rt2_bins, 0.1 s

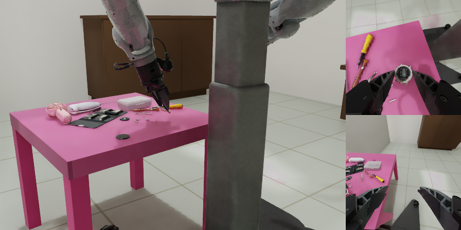R 244 -199 165, 78 13 -61, 16 -99 0, 79. L 232 85 52, -2 -38 -92, -99 12 -3, 41. Camera -669 613 323, 81 -51 -28, -53 -85 0

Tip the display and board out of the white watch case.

0 128 128 128 128 128 128 0 127 144 125 151 124 115 144
